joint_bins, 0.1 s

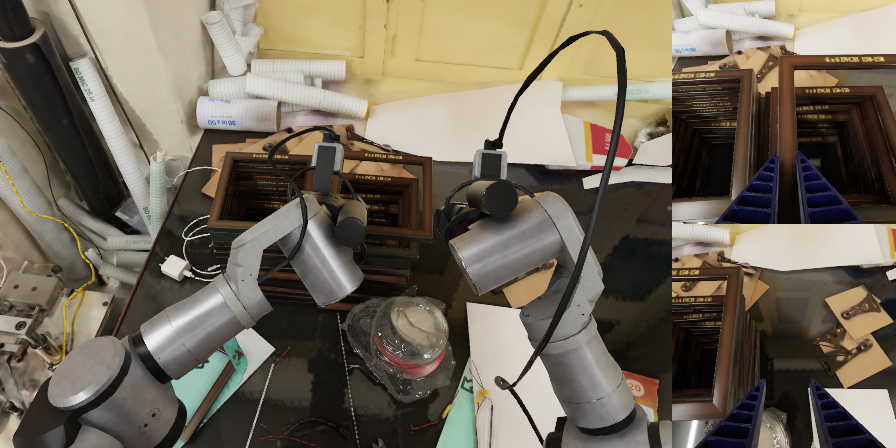R joints -62 -39 14 -91 -29 93 -56, 600 -246 300, 70 -7 -71, -10 -100 0, 40. L joints -87 17 -49 -57 27 68 36, 653 -26 274, 79 -7 -61, -9 -100 0, 17. Camera 117 -40 957, 58 1 -81, 2 -100 0

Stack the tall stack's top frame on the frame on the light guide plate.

128 128 128 128 128 128 128 99 136 139 129 108 128 135 126 7
